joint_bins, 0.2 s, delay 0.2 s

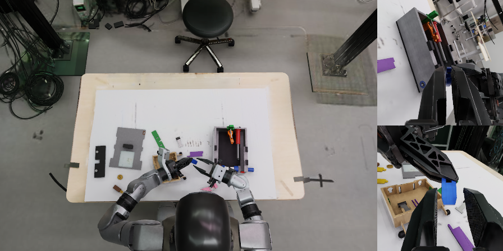R joints -1 -15 14 4 3 -20 46, 233 -5 132, 46 88 -10, 89 -44 16, 24. L joints -11 47 -32 -10 -87 21 -16, 250 25 138, 49 -84 -23, -36 -44 82, 5. Camera 65 38 1115, 31 -1 -95, -1 -100 1

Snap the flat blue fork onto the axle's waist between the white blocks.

113 111 121 119 151 173 143 74 120 129 121 135 144 128 101 0
